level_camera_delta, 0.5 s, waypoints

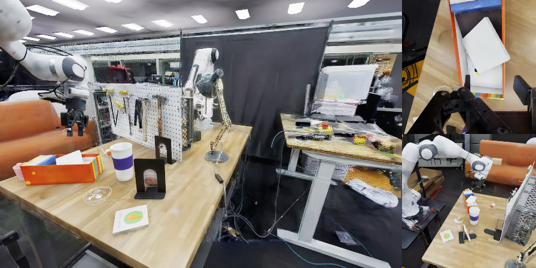R -570 250 715, -1 95 -30, 0 30 95, 63. Camera 444, 1 31 95, 100 -3 0

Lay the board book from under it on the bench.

R487512522504489498501
